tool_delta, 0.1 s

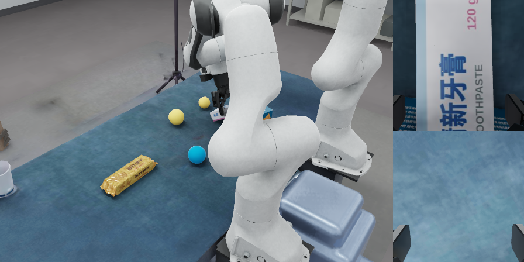R 205 633 1478, 0 100 0, 36 0 -93, 85. L 132 765 1207, 25 93 -25, 70 1 71, 85. Camera 836, 0 58 81, 100 0 0

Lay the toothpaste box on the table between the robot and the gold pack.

R500500500500500500500 L502502504499503499460
